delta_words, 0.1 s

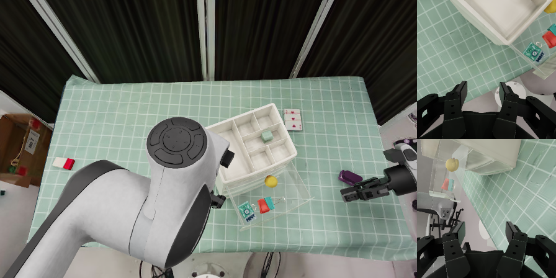R 379 743 139, -85 48 -20, 39 84 38, 58. L -36 602 116, 1 100 1, 86 -1 -51, 46. Camera 875, -1 92 39, 100 2 0

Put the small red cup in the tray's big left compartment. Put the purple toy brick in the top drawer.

R right 14 down 3 away 9 tipaway 5 ccw 3 tipright 7 L right 34 down 7 near 1 ccw 9 close 1
